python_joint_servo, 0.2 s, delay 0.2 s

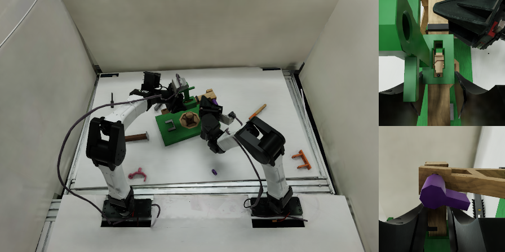R joints 44 119 55 64 55 89, 445 -30 168, 98 -18 1, 0 -2 -100, 24. L joints -17 106 80 -18 45 33, 419 67 175, 29 -83 -48, -94 -33 0, 40. Camera -191 23 964, 53 2 -85, -1 -100 -3
right.servo_j([0.774, 2.077, 0.954, 1.123, 0.959, 1.555])
right.gripper.move(0.024)
left.servo_j([-0.298, 1.848, 1.400, -0.310, 0.793, 0.578])
left.gripper.move(0.040)

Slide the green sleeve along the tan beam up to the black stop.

right.servo_j([0.773, 2.072, 0.945, 1.132, 0.935, 1.555])
right.gripper.move(0.000)
left.servo_j([-0.307, 1.862, 1.419, -0.306, 0.793, 0.576])
left.gripper.move(0.000)
